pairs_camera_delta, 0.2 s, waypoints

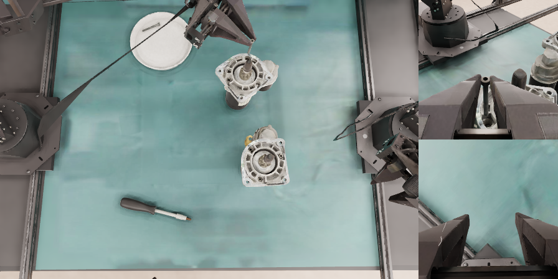R 330 94 597, -32 45 83, -70 -70 12, 39. L 76 -195 611, 77 64 8, -62 77 -16, 7. Camera 799, 2 -19 -98

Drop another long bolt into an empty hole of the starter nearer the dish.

R: rotation rx=+0.0 ry=-0.1 rz=-0.1 grip=+1 | L: position x=+0 y=+4 z=+5 grip=-7
